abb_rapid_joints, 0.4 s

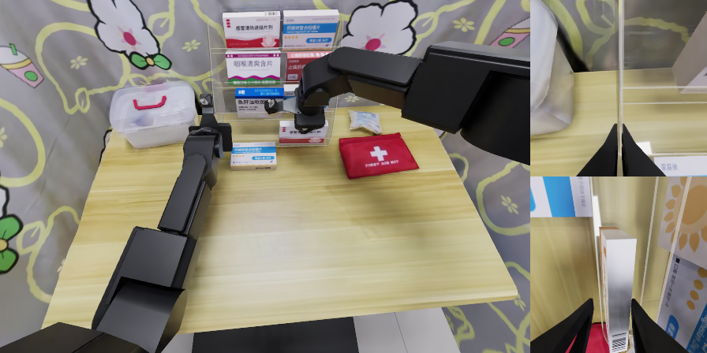R joints -67 16 88 -57 -42 39 57, 663 -76 85, 23 1 -97, 97 1 23, 36. L joints 17 -2 -12 78 5 12 -39, 666 162 63, 82 1 -57, 1 -100 0, 3. Torso joints 59. Base. Camera 219 28 564, 51 0 -86, -1 -100 -1
T_ROB_R: MoveAbsJ [-67.1,15.7,87.7,-57.0,-41.6,39.4,56.9], vmax, fine, tool0;
T_ROB_R: g_MoveTo 36.5;
T_ROB_L: MoveAbsJ [16.5,-2.2,-12.5,78.4,4.6,12.3,-39.0], vmax, fine, tool0;
T_ROB_L: g_MoveTo 2.9;
Set_torso [58.7];
Set_base [0.0,0.0,0.0];

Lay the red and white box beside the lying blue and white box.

T_ROB_R: MoveAbsJ [-66.1,14.7,88.5,-54.4,-40.0,39.3,54.7], vmax, fine, tool0;
T_ROB_R: g_MoveTo 36.1;
T_ROB_L: g_MoveTo 0.0;
